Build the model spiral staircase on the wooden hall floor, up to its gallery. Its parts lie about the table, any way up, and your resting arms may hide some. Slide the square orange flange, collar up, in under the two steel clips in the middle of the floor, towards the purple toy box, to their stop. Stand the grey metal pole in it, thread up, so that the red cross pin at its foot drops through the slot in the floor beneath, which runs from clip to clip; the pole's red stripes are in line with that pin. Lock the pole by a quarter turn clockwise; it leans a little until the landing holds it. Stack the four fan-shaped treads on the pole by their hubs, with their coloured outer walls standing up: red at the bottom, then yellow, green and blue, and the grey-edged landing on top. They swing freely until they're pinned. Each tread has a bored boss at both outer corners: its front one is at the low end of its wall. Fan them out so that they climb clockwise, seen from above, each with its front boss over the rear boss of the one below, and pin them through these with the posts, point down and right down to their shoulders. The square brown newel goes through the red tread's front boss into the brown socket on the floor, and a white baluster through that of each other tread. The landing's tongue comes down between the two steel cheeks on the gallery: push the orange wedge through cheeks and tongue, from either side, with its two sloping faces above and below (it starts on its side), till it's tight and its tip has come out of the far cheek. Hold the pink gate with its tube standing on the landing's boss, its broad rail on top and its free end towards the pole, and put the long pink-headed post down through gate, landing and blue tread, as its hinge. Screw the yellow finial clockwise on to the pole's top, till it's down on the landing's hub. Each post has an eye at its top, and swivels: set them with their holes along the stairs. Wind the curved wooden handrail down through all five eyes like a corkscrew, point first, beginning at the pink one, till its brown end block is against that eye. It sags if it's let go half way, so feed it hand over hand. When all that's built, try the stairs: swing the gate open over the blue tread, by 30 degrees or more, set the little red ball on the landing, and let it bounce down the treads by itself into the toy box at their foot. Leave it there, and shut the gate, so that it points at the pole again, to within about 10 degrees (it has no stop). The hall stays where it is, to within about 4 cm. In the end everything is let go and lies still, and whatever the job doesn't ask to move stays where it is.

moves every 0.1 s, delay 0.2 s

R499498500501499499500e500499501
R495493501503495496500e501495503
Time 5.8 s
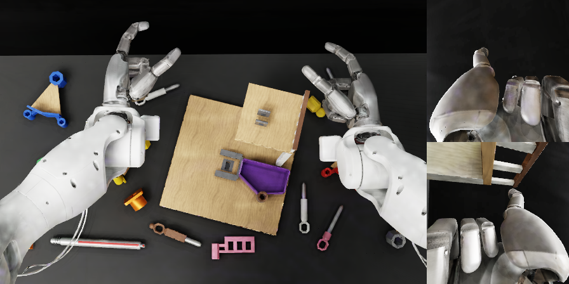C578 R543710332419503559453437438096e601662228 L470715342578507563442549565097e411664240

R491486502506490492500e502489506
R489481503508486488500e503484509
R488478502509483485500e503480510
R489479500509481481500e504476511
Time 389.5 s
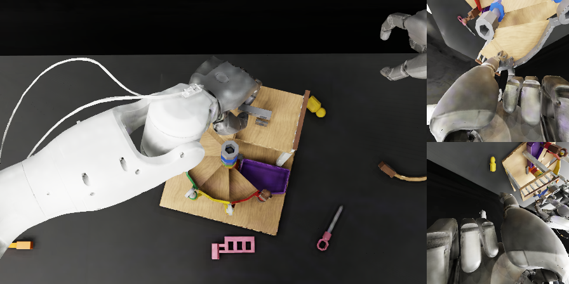C578 R571694331474597502491500400053e610629232 L508700308527596498523496597010e413643250

L501503500501500499493
L500504500
L500504500
L500504500
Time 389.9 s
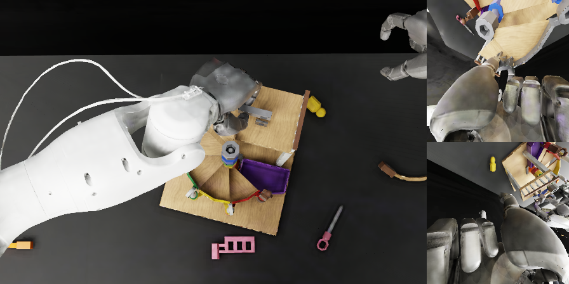C578 R571694331474597502491500400053e610629232 L508701308528596498523495597010e413643250

L500504500
L500504500
L500503500
L500503500
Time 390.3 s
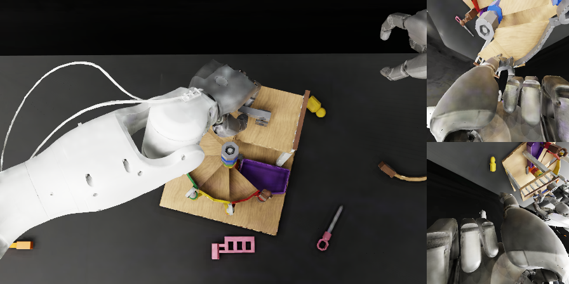C578 R571694331474597502491500400053e610629232 L508703308528596498523495597010e413644250

L500504500
L500504500
L501504500501500500493
L501504500
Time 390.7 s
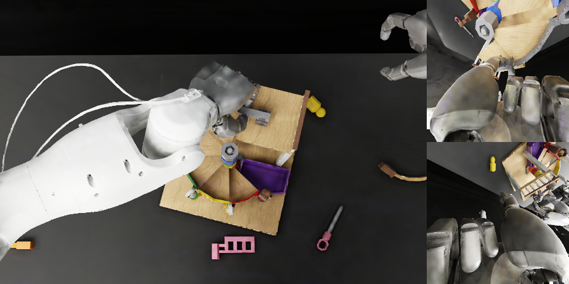C578 R571694331474597502491500400053e610629232 L508704308528596498523495597010e413644250

L500504500
L500504500
L500504499
L500505499
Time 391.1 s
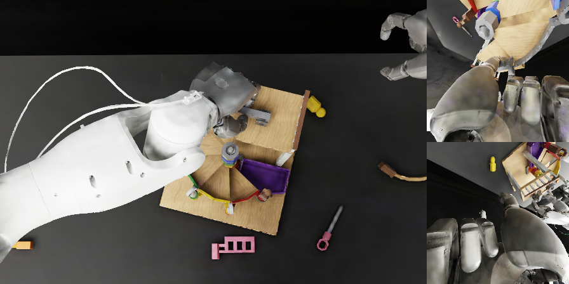C578 R571694331474597502491500400053e610629232 L508705308528596500522494597010e414645250

L500505499
L500505498e502496502
L500504498e502496502
L500503499
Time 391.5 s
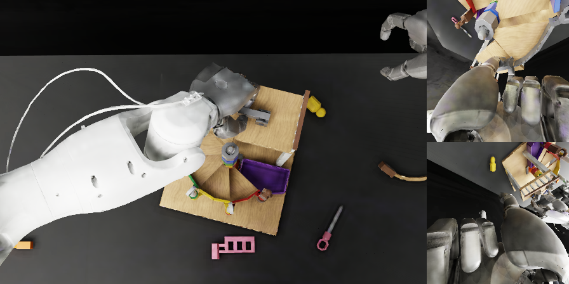C578 R571694331474597502491500400053e610629232 L508707308528596500522493597010e414645250

L500504499498501500493
L500504498
L500503498
L500502499
